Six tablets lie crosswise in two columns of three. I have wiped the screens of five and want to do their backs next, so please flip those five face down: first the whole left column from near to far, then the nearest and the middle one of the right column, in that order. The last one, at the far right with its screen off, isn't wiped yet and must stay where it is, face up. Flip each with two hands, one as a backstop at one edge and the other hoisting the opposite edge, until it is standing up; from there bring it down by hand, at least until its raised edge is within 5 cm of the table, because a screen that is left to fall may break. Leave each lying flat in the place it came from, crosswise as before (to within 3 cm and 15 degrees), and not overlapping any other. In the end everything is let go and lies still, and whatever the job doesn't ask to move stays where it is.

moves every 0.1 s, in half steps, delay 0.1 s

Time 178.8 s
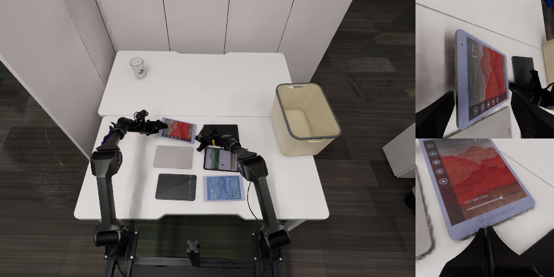C557 R487773427428553544553502585001 L444755430568561540570429490071

R495514483 L529446496493498457494
R494512484 L538442495493500457495
R494512484 L547436495493498460494
R492510485497498497500 L548432496493496463495
R492508485 L547434501493494466494
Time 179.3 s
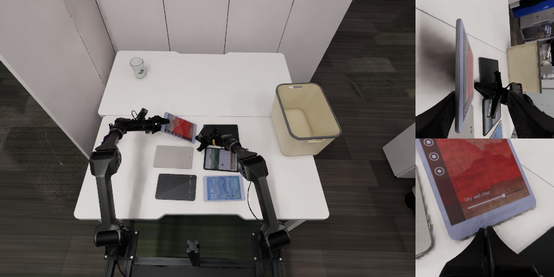C557 R488773427428554544553502585001 L452743429584541537546411494061

R492508485 L545436502494492467495
R494506487 L548440502493492469494
R492506488 L548446505493492469495
R492506488 L528466507494492478500
R492504488 L522474509492492483500
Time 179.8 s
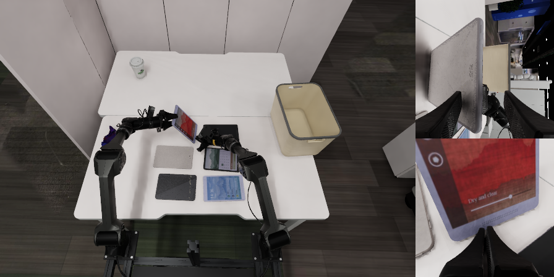C557 R488773427428554543553502585001 L466731428591522536524403498053

R492504488 L518480511492492485500
R492504488499498499500 L508486512493490490500
R493504490 L508490515493492493495
R495502491 L505494514493494495495
R496502496 L502496517493494498500
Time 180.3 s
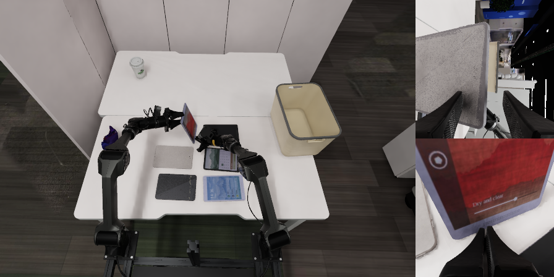C557 R487773426428555543552502585001 L474726427593515534515401503049

L495500518494494500500
L491504519494492500500
L488506519494492500500
L488506519496492501500
L487506515496492501500
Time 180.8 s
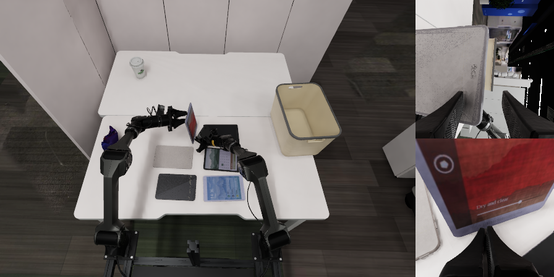C557 R487773426428555542552502585001 L478724426594513532512401506048

L483504511496492501500
L480506510497490503500
L477508513497490503500
L474506516498490504500
L472506517498490504500
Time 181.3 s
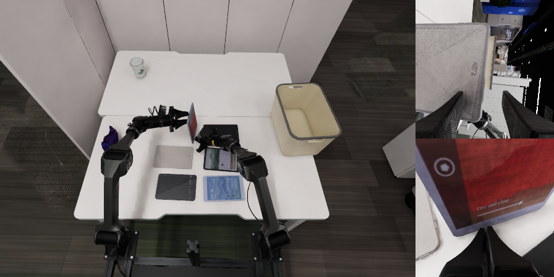C557 R487773426428555542552502585001 L480723425594513530511401508048

L472506517498488504500
L474506519500488503500
L475508517500490503500
L479508516501492504500
L482506513500494503500
